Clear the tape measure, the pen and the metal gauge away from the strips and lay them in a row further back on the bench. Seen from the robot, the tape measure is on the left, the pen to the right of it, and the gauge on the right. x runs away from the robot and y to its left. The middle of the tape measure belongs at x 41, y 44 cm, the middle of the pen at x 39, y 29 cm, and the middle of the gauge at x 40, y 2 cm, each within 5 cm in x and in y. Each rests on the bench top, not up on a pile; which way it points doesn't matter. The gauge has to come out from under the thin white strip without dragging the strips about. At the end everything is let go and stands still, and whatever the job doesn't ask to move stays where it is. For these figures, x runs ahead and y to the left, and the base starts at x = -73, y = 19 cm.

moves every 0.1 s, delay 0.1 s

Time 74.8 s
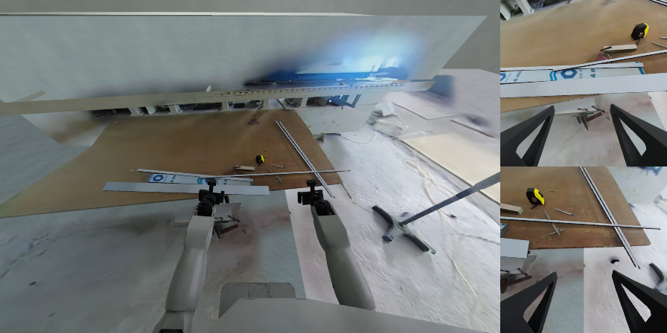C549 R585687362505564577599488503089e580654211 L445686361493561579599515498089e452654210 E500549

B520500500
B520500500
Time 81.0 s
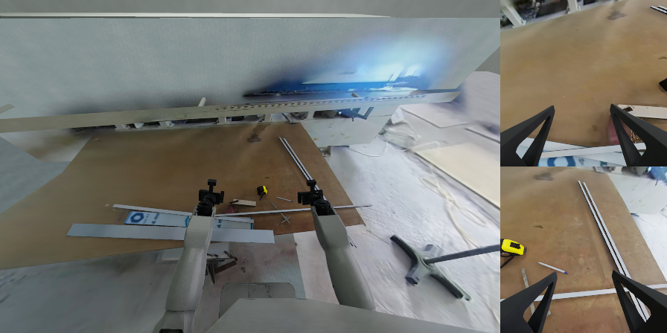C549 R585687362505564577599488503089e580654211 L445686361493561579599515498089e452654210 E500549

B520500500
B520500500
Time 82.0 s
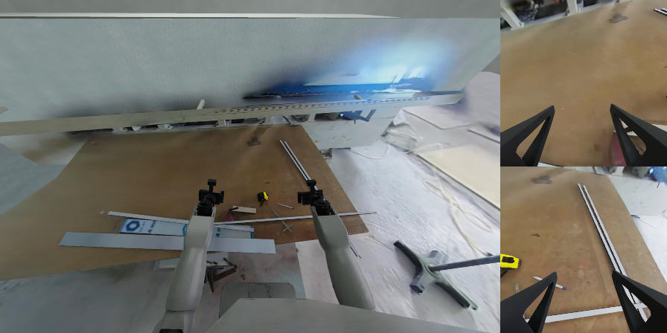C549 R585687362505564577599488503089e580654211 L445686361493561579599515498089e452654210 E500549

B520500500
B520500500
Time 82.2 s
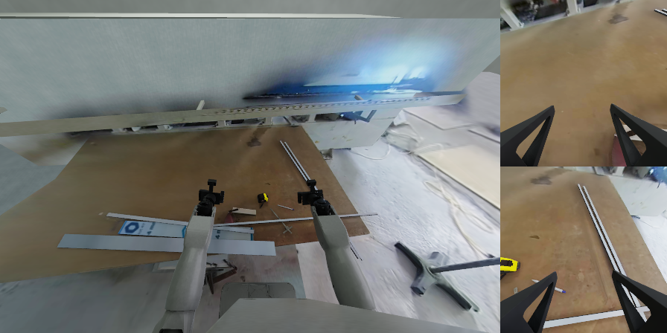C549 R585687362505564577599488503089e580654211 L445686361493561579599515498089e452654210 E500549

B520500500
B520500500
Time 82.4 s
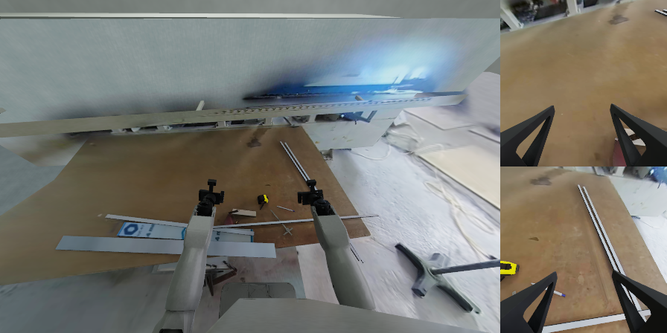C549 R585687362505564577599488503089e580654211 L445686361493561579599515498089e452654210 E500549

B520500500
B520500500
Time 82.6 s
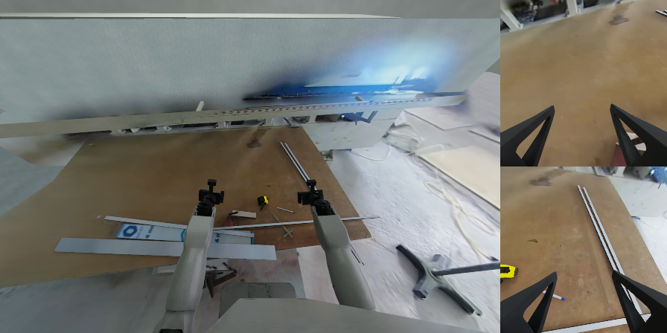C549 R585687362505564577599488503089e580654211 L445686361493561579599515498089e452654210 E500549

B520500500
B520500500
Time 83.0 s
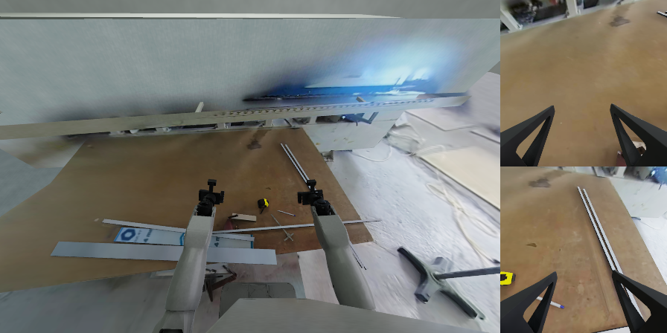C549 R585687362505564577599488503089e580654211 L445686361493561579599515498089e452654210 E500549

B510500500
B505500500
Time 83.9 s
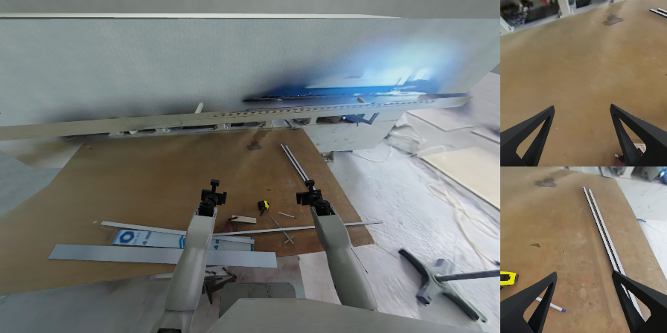C549 R581689361497566575598488514086e586653211 L453688360502564577598515485087e447654211 E500549

R494519487493480496488 L539503499492523505493
R495521486492478495492 L541503499492524506500
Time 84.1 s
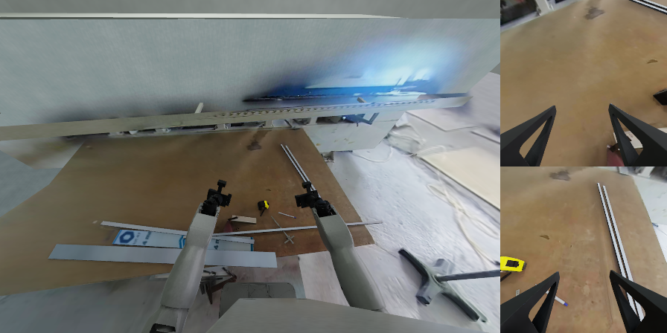C549 R578693358487570571595488529077e594652211 L463689359513569571593516467082e440653214 E500549

R494520486492476495488 L542504500491525507494
R495518488492476495492 L541505500491525507500
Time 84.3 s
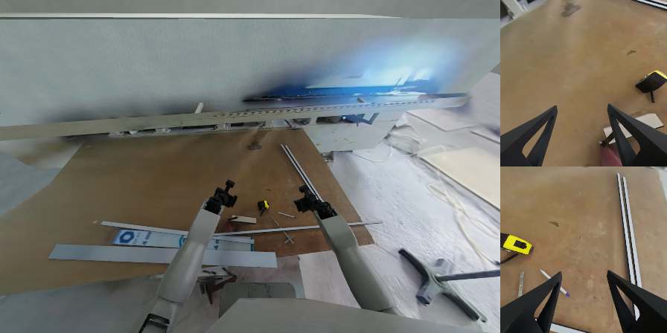C549 R574699353477575562588489546069e604649212 L475691358524574562584516449078e433651220 E500549

R496516491493476495488 L539504502492525506494
R496516492493477495492 L538504503492525506500
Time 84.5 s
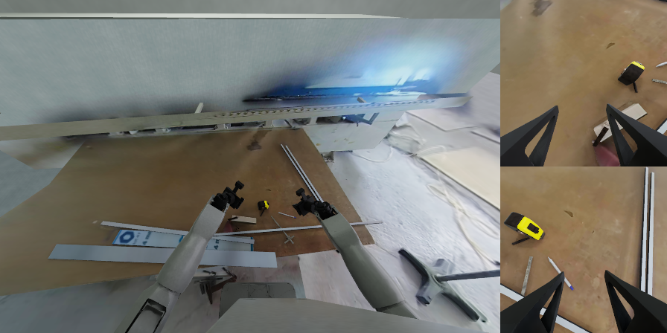C549 R571703350468579553578490561061e612646216 L485693356532579552573515433075e428648228 E500549

R495516492493477495488 L540506504492525506500
R494515492493477496492 L544507504491526506500
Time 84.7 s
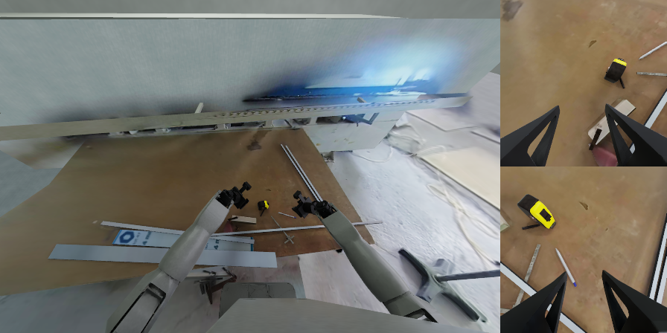C549 R568707346462582542566493575053e619642221 L493695355537584541560512421073e425645236 E500549

R496513495494478496490 L548509503491527506500e508482559
R497512496495480496494 L551510503490529506500e517482561
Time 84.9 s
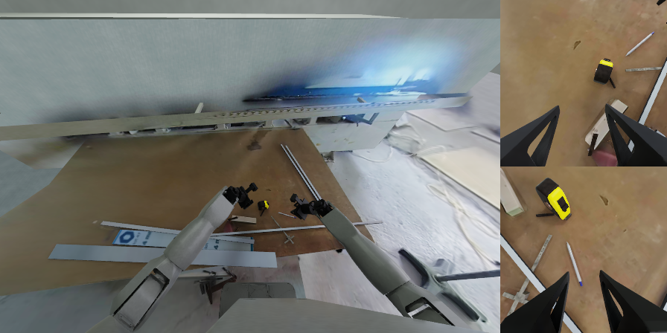C549 R566711343457585530552496585046e622640226 L501697354540587530547509412073e425642245 E500549

R497509498496484497492 L546509504491526506500e522483556
R497507499496487498495 L544507505493523505500e526484550
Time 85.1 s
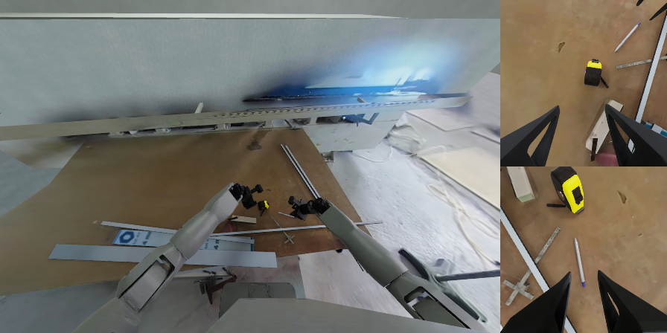C549 R564714342456587522541498591040e624638231 L507701354539590518532505405073e427639254 E500549

R498505500497491498500 L536503504495517503500e523488537
R499502501499494499500 L524499506497510501500
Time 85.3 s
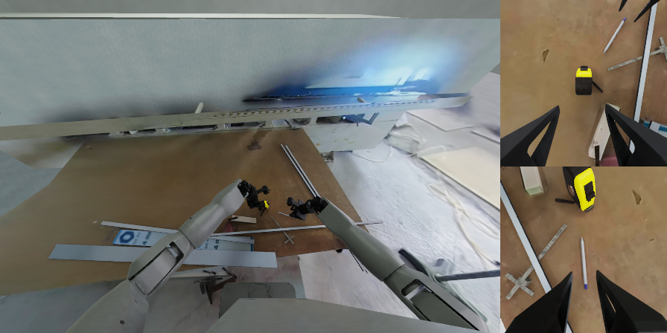C549 R563716341455588516534500594038e624637234 L516702353539592508518501402073e431637261 E500549

R501500501500497499500 L509497506499504500500
R502500500 L501500502
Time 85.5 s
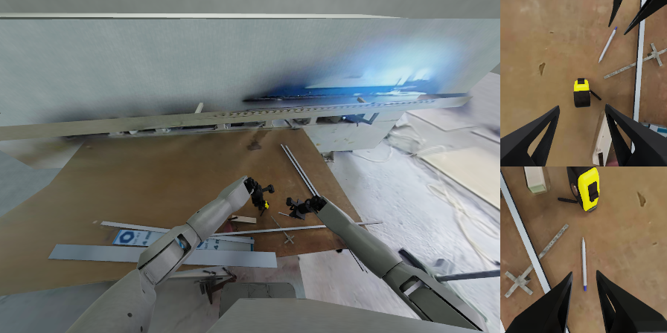C549 R563715341455588515532500595038e624637235 L520700356541591507515501401073e434636265 E500549

R502500500 L497503499
L498503498
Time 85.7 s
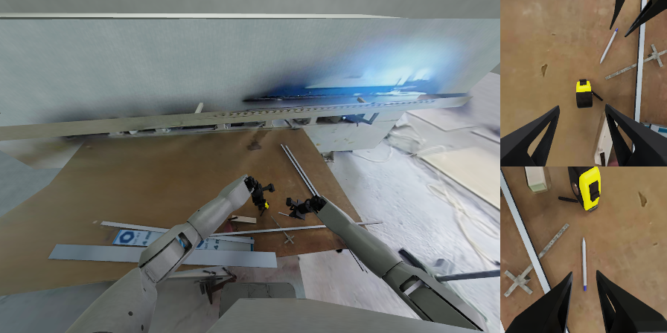C549 R563716341455588515532500595038e624637235 L519700356540591507515501401073e434636265 E500549

L498502499
L499501499
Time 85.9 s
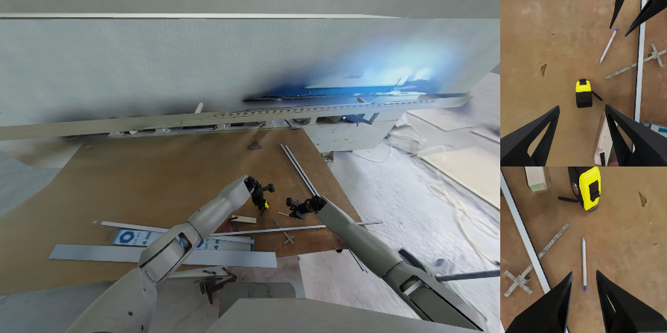C549 R563716341455588515532500595038e624637235 L519700356540591506515500401073e434636265 E500549

hold
hold
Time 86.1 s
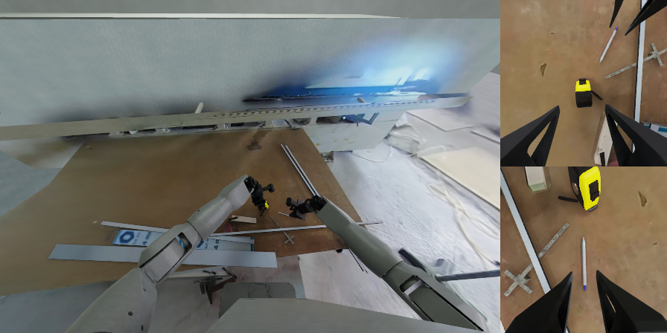C549 R563715341455588515532500595038e624636236 L519701356540591506515500401073e434636265 E500549

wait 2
R496510501500499501500 L503509499501496500500
R493520503500498501500 L507518500501492500500
R492526503 L509530496499491500500
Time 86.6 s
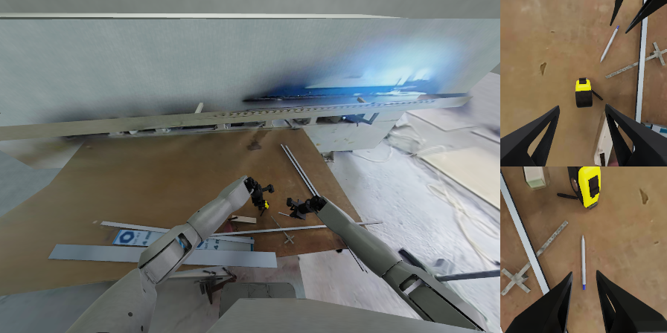C549 R565719341456589514531500595038e623637237 L517705356539592509519502402073e435637263 E500549

R488524502500498501500 L514533495499493499500
R492516501 L512528497500497499500
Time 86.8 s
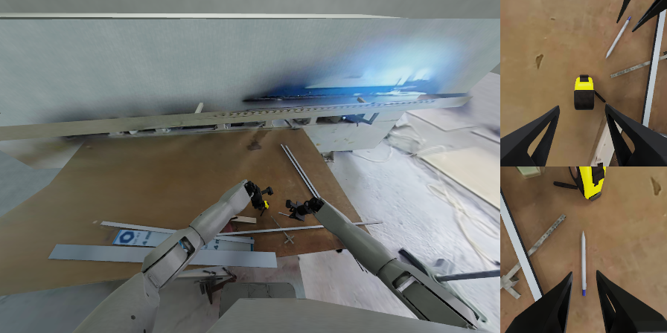C549 R563725341455589513529501596038e621638238 L519712355537592511525501403073e439639261 E500549

R495508503 L507524499
R497505502 L503516501
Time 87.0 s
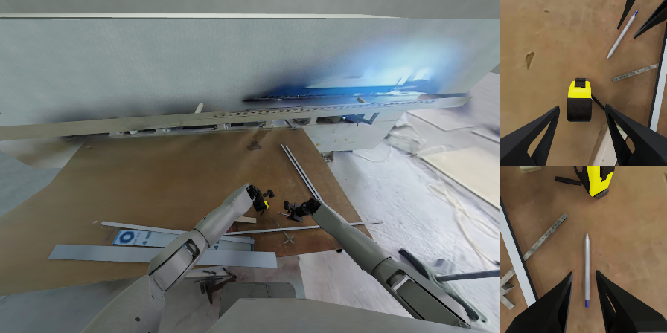C549 R562727340455588512528501596038e619639238 L520718354538592510525500403073e442641260 E500549

R498504503 L503510501
R497502502500501501462 L504503502500499499460
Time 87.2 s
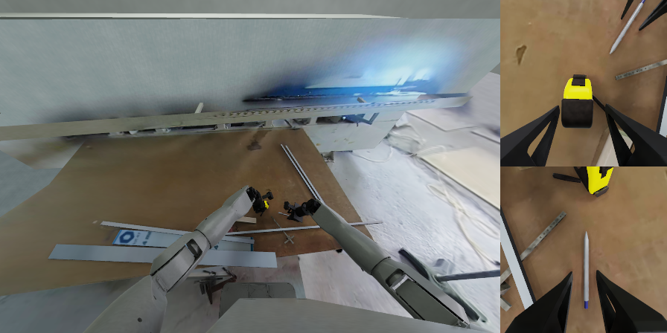C549 R562728341455589512528501596038e619639239 L518721354537592510526500403073e443641260 E500549

R496500502500501501462 L506498502500500499460
R497501502501500500478 L505496502500500499471
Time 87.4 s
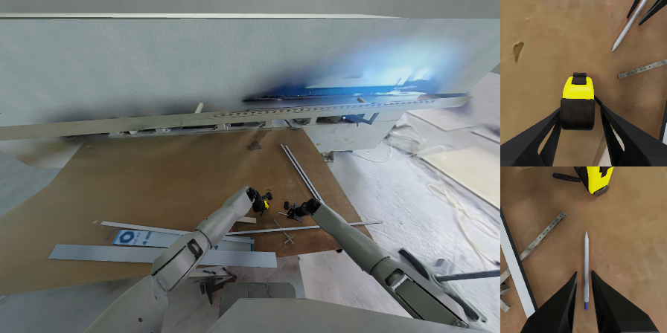C549 R562728341455588512529502596007e618639239 L519722354537592510526500403038e443641260 E500549

R498501502501500500494 L505496502500500499491
R498500502501500500494 L504497502500500499491
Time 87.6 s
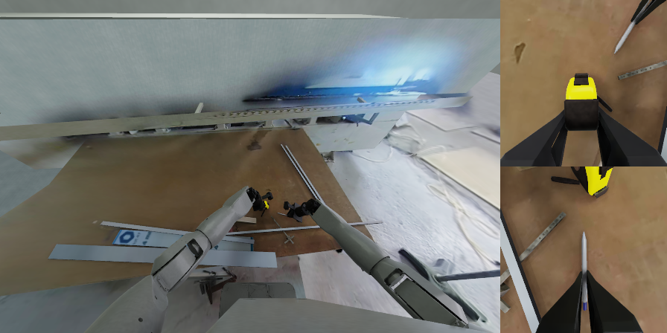C549 R562728341455588512529501596007e618639239 L519722354537592510526500403038e443641260 E500549

R498500502501500500494 L505497502500500499491
R498489501 L505486502
R498479501 L504476501
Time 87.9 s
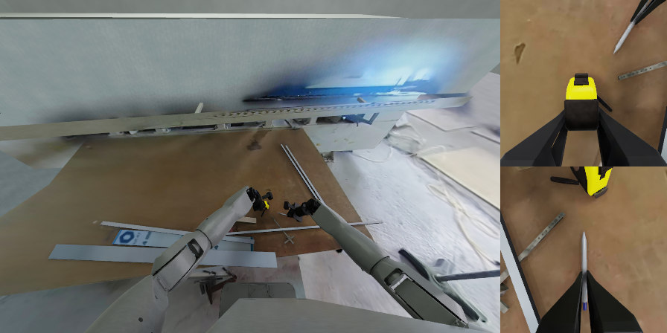C549 R562728341455589513529501596007e619639239 L519721354537593510526500404038e443641260 E500549

R494471501 L497468504
R495469503 L490465507
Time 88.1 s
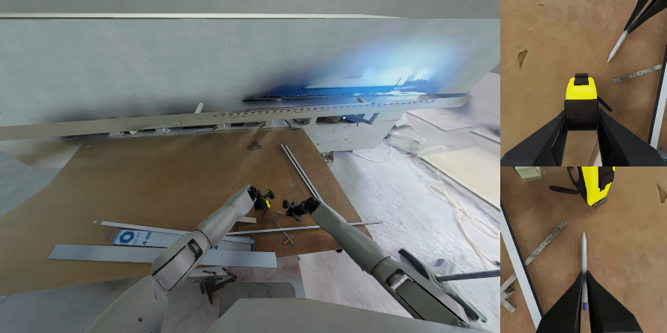C549 R559721343455588514528499596007e620638239 L523715353539592509525499403038e442641260 E500549

R493477504 L481474510e485496500
R490484503 L480482511e488497499
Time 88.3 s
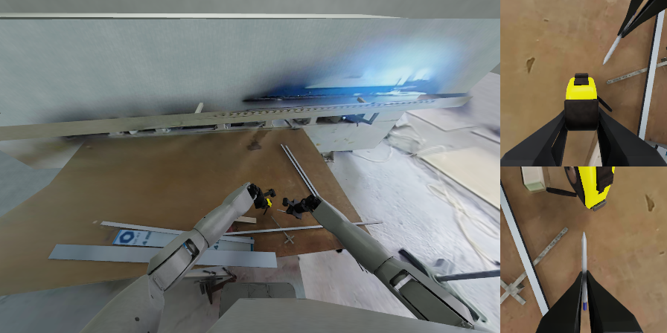C549 R559718343455588514529500596007e621638239 L521710353539592509525499403038e440640261 E500549

R494491503 L489492506
R498496500 L497497500
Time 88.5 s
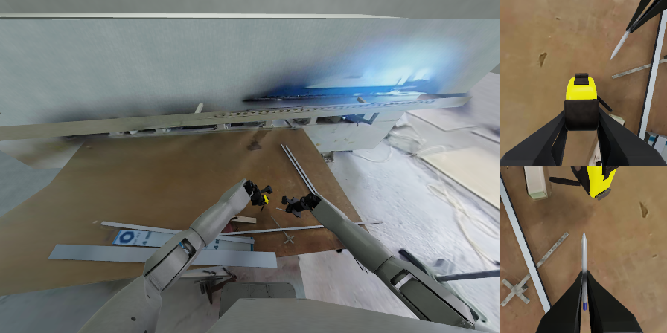C549 R558715344456588514529499596007e621638239 L516707357538592511526500404038e438639261 E500549

R500499498
R500499498
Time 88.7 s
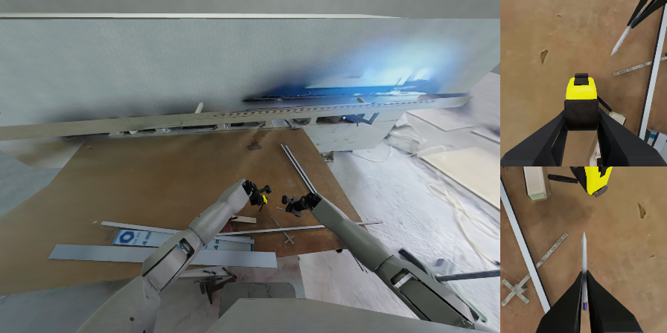C549 R558715344456588514529499596007e621637240 L515707356538592511526500404038e437639261 E500549

R500499498
R500500498
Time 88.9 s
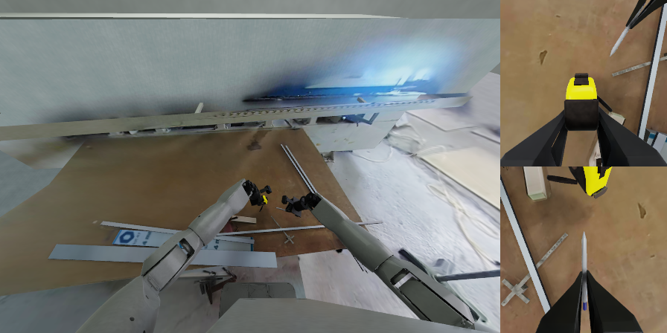C549 R557715344455588514529499596007e621637240 L516707356538592510526500403038e437639261 E500549

hold
hold
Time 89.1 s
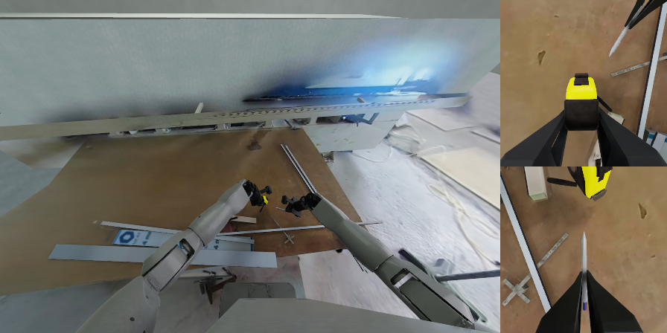C549 R557715344455588514529500596007e621638240 L516707355538592510526500403038e437639260 E500549

hold
R488500504499502500494 L490499505501497500490
R478500509499503500494 L480499508501494500490
R456497520501504501494 L463500512500489500490
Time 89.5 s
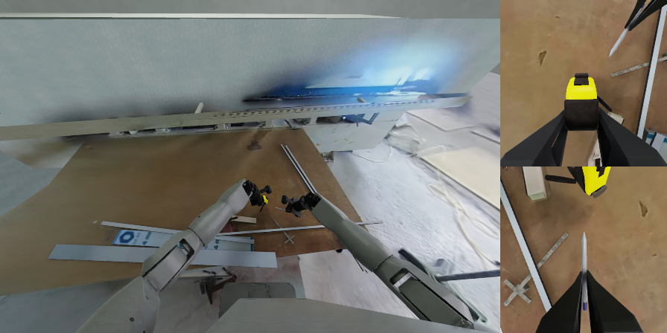C549 R555715345456589513531502595007e618639241 L514706357539591511528500404038e436640260 E500549

R440497526501505501494 L447503516500486501490
R430496530501506502494 L436504518500484501490
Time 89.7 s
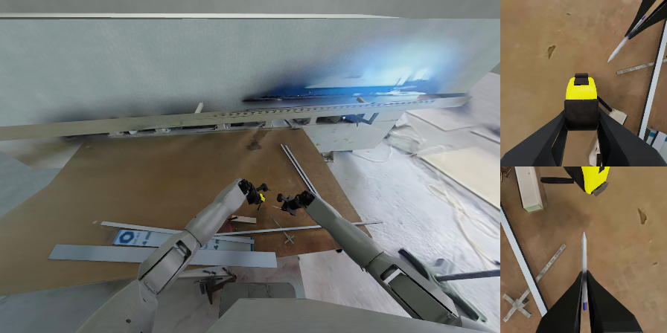C549 R546716349457589515535501594007e611641245 L505706360538591515538500407038e433640258 E500549

R426495532501506502494 L433504518500483501490
R426496533501507501494 L434504518499483501490
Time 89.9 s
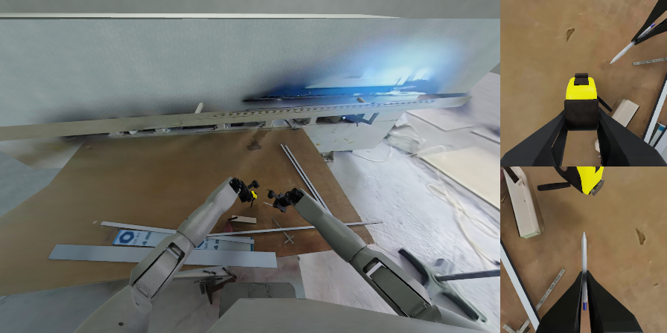C549 R531715355457588517539501592007e600643249 L492706364535591520549500413038e430640256 E500549

R427497533501507501494 L435505517499483501490
R425496533500507501494e431499530 L436504518500483501490e494501492
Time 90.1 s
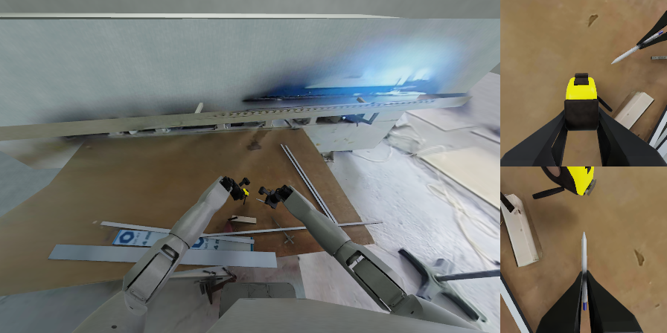C549 R520715360458588520544501590007e590644254 L479706368533592523560499420038e427639254 E500549

R421496533500507501494e425493531 L435503518500482501490e497501495
R422499533500508501494e423488531 L439506516499483501490
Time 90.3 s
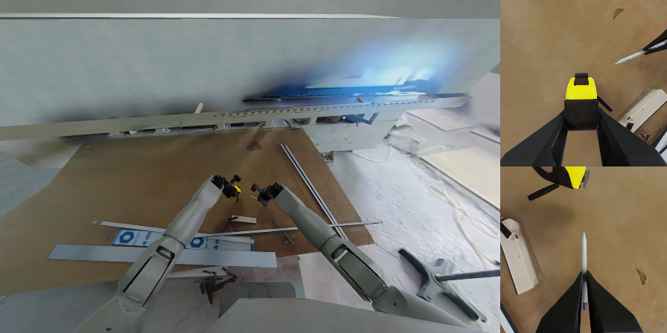C549 R508715365459589521547501588007e578643259 L465706373528592528570500428038e426639253 E500549

R423502532500508501494e422482531 L444507515499484500490
R437513526500506500494e431480529 L456515513500487500490
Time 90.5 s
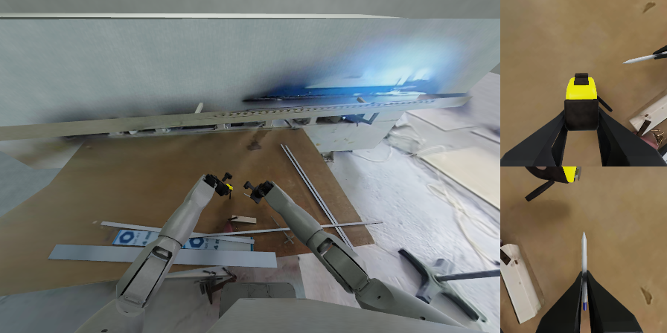C549 R498716370460589523551501586007e567641263 L454707376526592530577499437038e425639254 E500549

R450524520500504500494e439477528 L465522511500490500490
R468525511e458481521 L483527505499496500490
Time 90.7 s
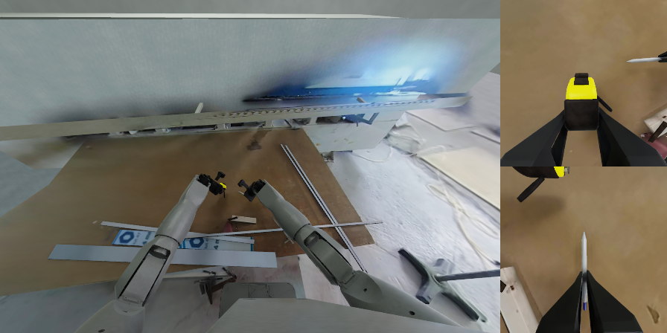C549 R489721374461589525554500584007e557638268 L443711378521592533583502444038e426639255 E500549

R484520504e477487513 L499527503
R497511503 L504518503
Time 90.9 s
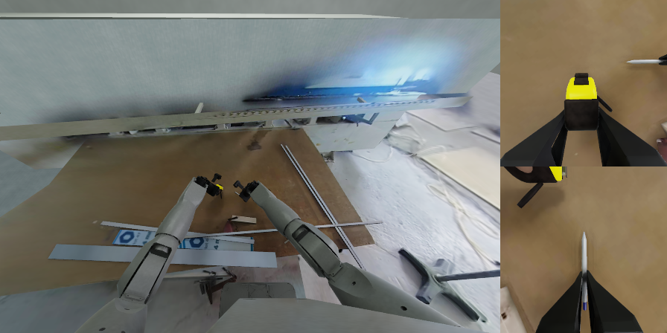C549 R484725374460588524554502584007e551635271 L441717379522592532583500444038e427639256 E500549

R504508504 L504512502
R502504503501500500522 L502505502501500500532
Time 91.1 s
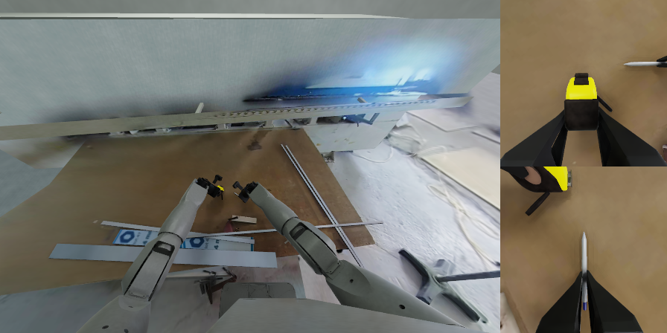C549 R485727374461589524554501584007e550634272 L443720378522592532583500444038e429639257 E500549

R500500502501500500522 L501502502501500500532
R499499501501500500517 L500500502500500500522
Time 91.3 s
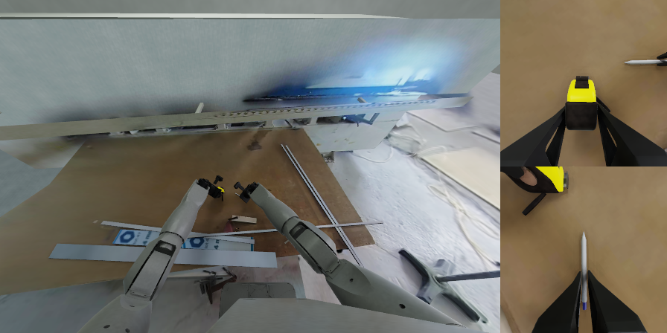C549 R486728374461589524554501584025e550634272 L443719379523592533583500444065e429639257 E500549

L499502499500500501505
L500503499
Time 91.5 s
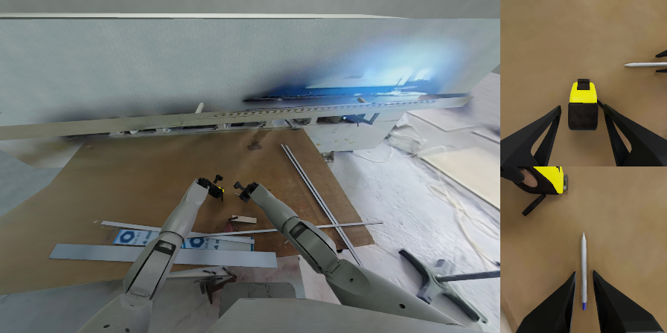C549 R486728374461589524554501584027e550634272 L443719380523592533583500444068e429639257 E500549

L500504497
L500503498
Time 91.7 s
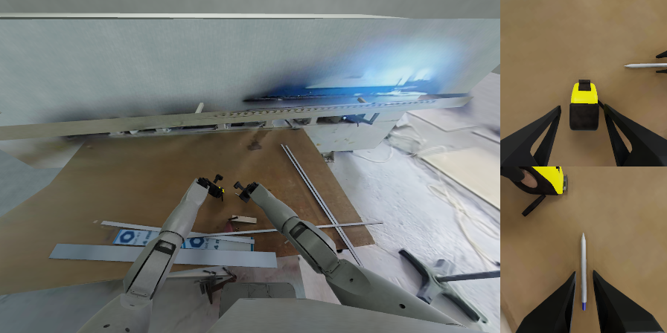C549 R486728374461589525554500584027e550634272 L443719380522591534583500444069e429639257 E500549

R500488500 L500489499
R500477500 L500475500
